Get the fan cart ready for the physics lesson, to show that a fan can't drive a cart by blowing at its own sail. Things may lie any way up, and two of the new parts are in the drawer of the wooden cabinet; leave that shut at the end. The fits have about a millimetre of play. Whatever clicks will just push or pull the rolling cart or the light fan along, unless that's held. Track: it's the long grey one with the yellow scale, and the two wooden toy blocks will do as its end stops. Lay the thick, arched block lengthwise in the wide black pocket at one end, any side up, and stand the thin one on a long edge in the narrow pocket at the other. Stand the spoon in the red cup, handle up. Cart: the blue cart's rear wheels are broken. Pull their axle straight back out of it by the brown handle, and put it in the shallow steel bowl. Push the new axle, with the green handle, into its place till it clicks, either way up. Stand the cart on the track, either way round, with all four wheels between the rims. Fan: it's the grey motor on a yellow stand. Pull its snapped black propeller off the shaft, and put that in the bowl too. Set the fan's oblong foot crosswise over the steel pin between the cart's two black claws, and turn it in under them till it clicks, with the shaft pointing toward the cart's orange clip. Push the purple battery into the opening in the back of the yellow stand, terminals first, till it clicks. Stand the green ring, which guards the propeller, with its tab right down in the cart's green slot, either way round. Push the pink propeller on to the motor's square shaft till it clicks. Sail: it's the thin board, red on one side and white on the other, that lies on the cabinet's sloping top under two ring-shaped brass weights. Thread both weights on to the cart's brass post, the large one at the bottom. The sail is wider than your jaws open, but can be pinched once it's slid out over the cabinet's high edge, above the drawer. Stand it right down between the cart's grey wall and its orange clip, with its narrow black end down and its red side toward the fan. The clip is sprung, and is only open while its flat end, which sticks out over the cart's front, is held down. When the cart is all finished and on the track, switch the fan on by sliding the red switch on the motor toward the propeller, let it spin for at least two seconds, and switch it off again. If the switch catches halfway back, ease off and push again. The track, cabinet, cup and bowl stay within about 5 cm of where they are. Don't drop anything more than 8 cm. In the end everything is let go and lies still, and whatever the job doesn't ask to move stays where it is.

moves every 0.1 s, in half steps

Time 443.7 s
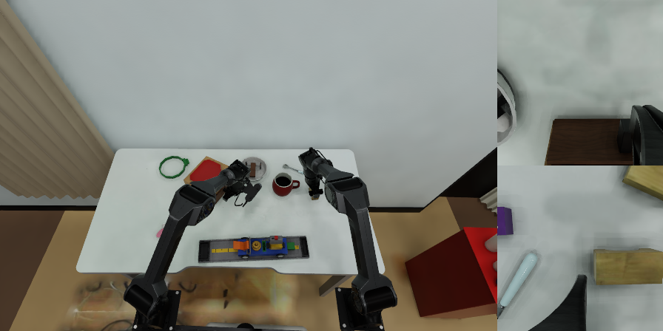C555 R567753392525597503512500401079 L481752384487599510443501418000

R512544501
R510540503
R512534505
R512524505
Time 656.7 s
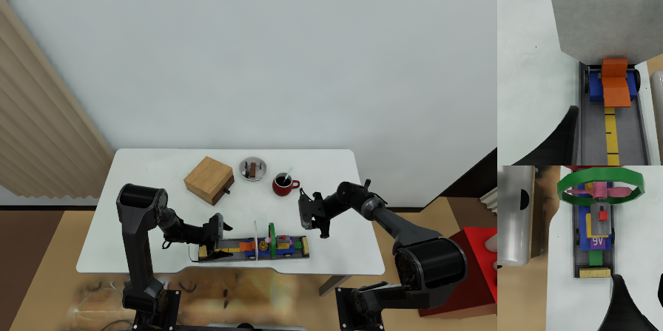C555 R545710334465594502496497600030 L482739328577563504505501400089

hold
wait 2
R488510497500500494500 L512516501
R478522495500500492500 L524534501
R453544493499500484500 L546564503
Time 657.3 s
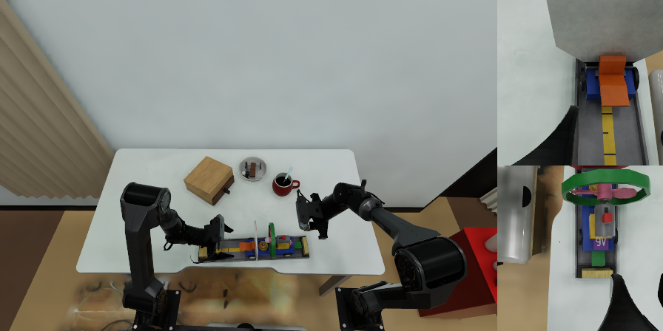C555 R543712333468595501494497600030 L483742327576564503505499400089

R435566492497502480500 L565582508
R431570492497502478500 L559568512
R438564494499504480500 L547550513
R454546499501504486500 L529524512
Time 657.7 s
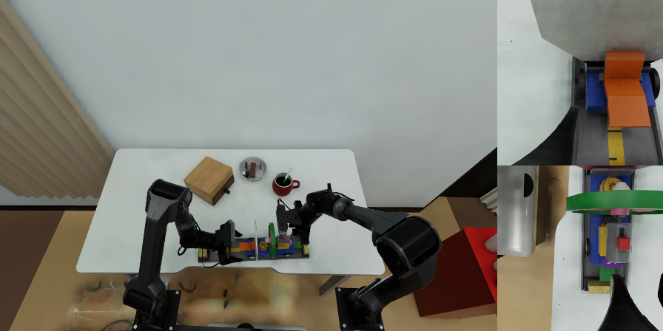C555 R534722331480598498493501600030 L491753328576565503505499400089

R468532500502504492500 L519510509
R482518501 L510502507
R490512503 L510502505
R494508502 L510502505
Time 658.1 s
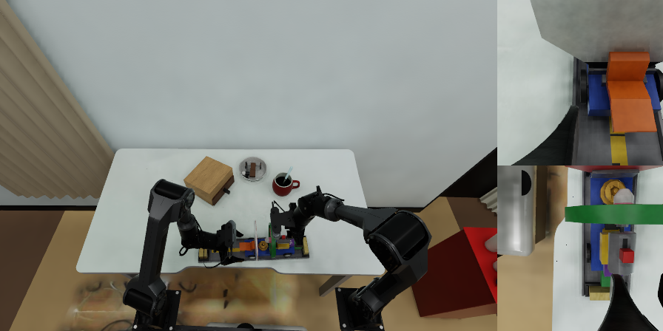C555 R531724331482598498494500600030 L491754328576565503505499400089

R494506502 L508500506
R494506502 L508500506
R494506502 L510500505
R494506500 L510500505
R494506500 L508500506
R494506500 L508500506
R496506502 L508500506
R496506502 L508500506
R496506502 L508500506
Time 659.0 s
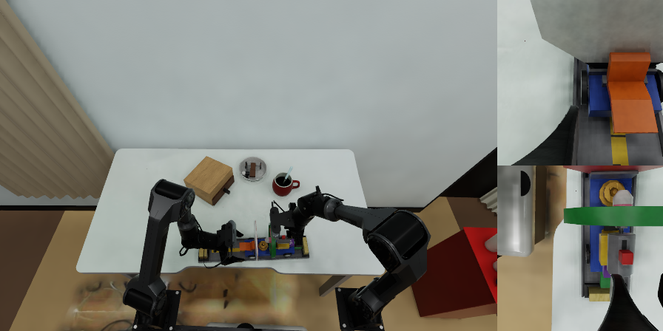C555 R531724331482598499494500600030 L492754328576565503505499400089

R496504500 L508500506
R496504500 L506500504
R498504500
R498504500
R498504500
R498504500
R498504500
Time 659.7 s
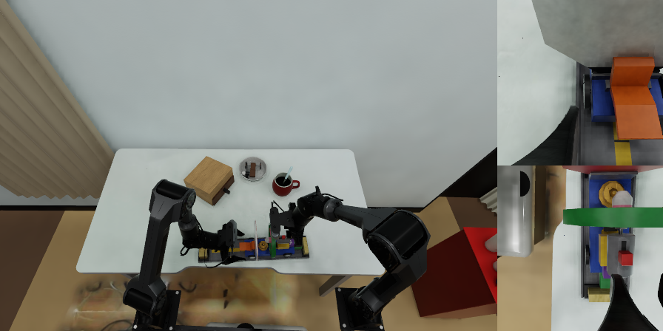C555 R531725331482598499494500600030 L493754329577564504505500400089

R498504500
hold
hold
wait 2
L510508501
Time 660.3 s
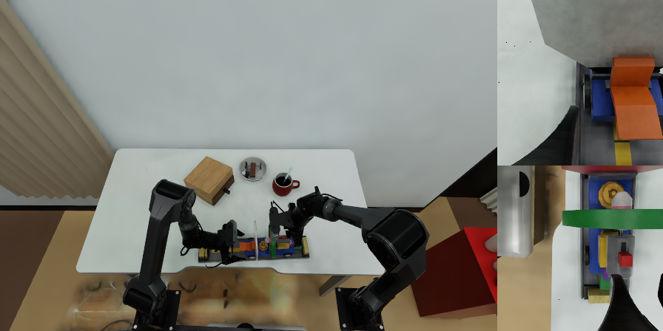C555 R530725331482598499494500600030 L493754329577564504505500400089

L518516503
L524520505
L524520505
L522518505
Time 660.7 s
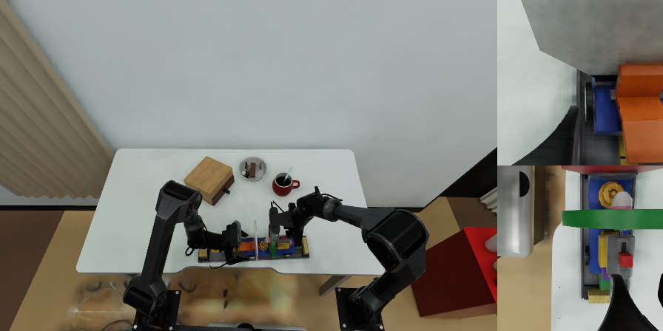C555 R530725331482598499494500600030 L497757329577564504504501400089

L514512503
L512510501
L512510501
L514510501
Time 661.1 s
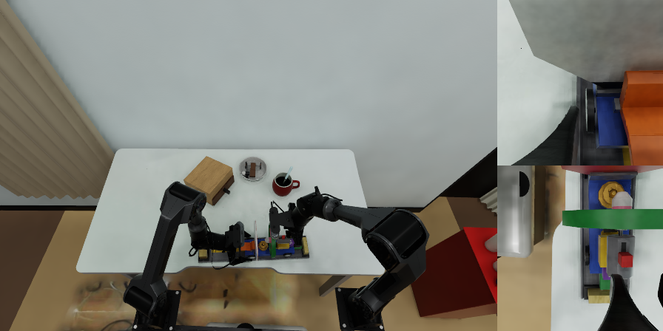C555 R530725331482598499494500600030 L499759329577564504504501400089

L508506502
L506506502
L506506502
L504504502
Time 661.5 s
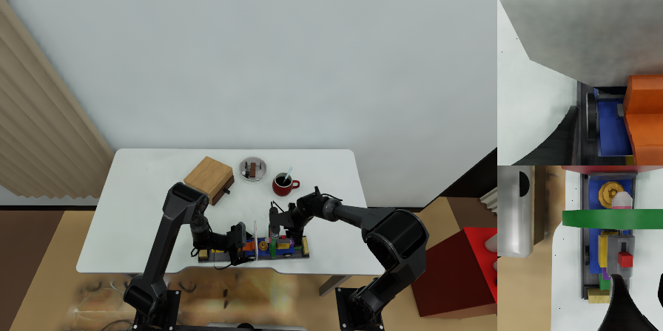C555 R530725331482598499494500600030 L500760329577564504504501400089

hold
L502500500500498498460
L502502500500498498460
L502500500500498500460
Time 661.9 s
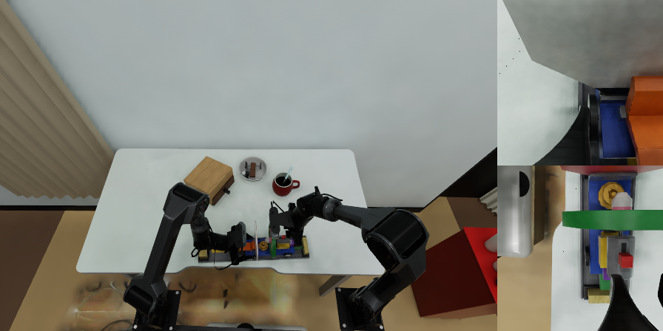C555 R530725331482598499494500600030 L500761330577564504505501400074

L500498500500500500460
L500500498500500500460
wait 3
R498512500
R498526500502498500500
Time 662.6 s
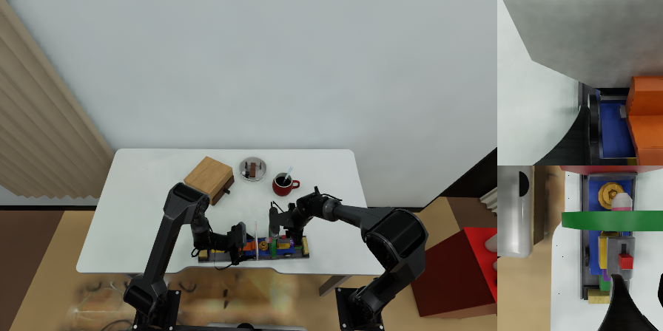C555 R530726331482598499494500600030 L501761330577563505505501400074

R496534500
R496534498
R494530500
R494520500
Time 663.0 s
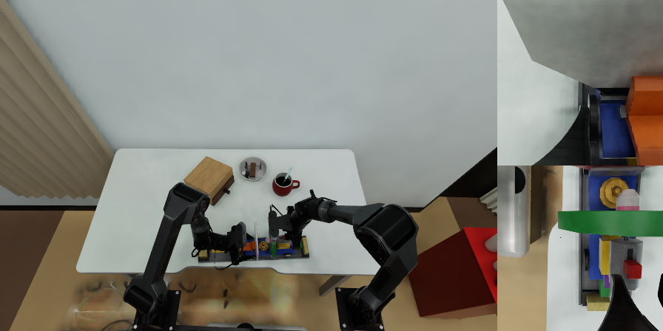C555 R530731331483599500493499600030 L501761330577563505505501400074

R494516498
R494514498
R494516496
R496512498
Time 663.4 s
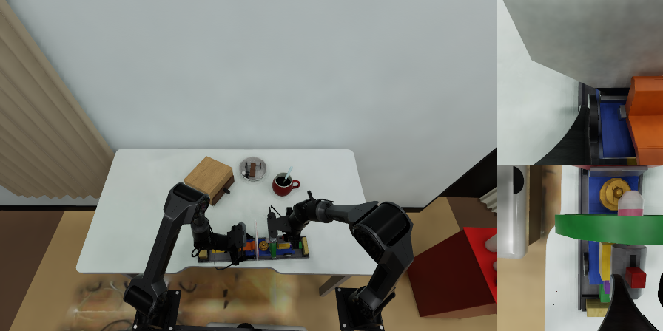C555 R530734332483599500493499600030 L501761330577563505505501400074

R496510498
R496508498
R498506498
R498504496
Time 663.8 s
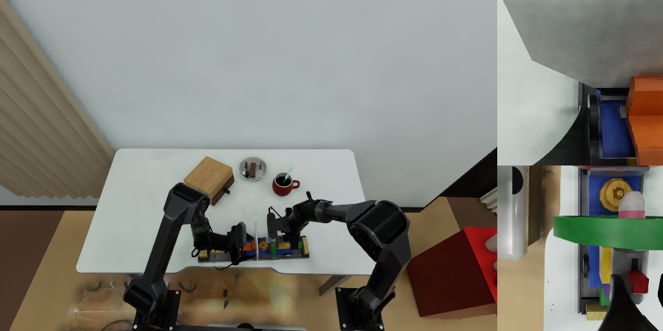C555 R529735332483599500493498600030 L501761330577563505505501400074

R498502496498500502478
R498502496498500502478
R498502498498500500489
R500500498
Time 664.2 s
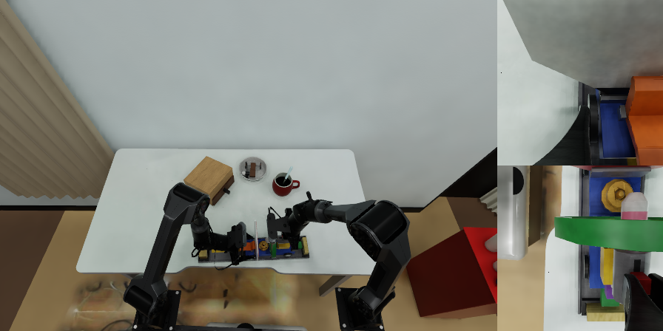C555 R529735331483598500492499600011 L501761330577563505505501400074

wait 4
R496500498
R492500498 L500502498
R488500499
R488500499 L500504496
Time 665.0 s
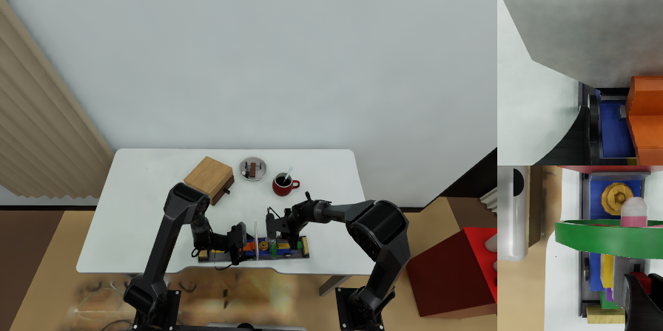C555 R528735331482598500493499600011 L501761330577563505505501400074

R488500499 L500502496
R488500501
R488500501
R488500501 L500504498
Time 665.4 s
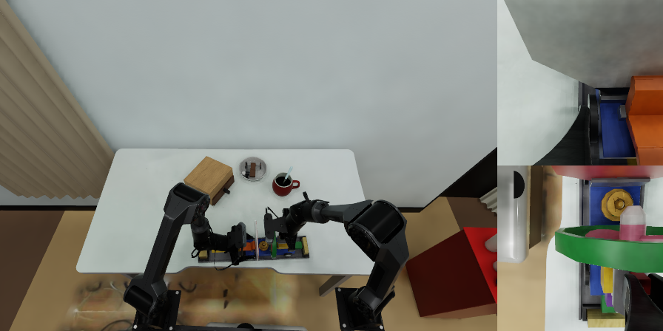C555 R527735331482598500493499600011 L501761330578563505505502400074

R492500500 L500504498
R492500498 L500504498
R498500498 L500504496
R500500498 L500504496
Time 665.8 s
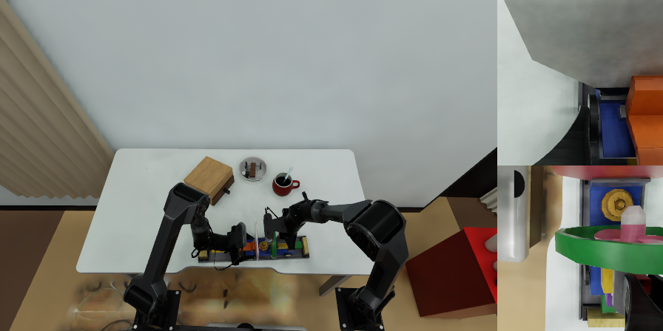C555 R527735331483599500493499600011 L501761330578563505505502400074

L500502496
L500502498
hold
L500504498
